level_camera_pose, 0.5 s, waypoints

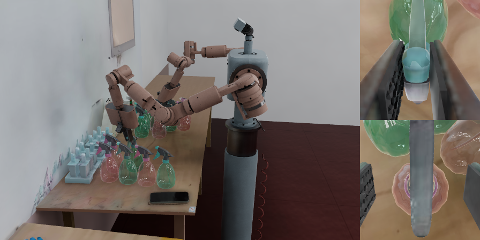R -123 674 2045, -44 87 24, 49 0 87, 57. L -244 666 1571, 15 95 27, -87 0 49, 14. Camera 861, 0 34 94, 100 0 0
R469668761456587524549500587057 L439667643515595527413500549014

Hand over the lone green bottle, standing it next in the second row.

R469676761456587525549500587050 L439668642514595527413500549000
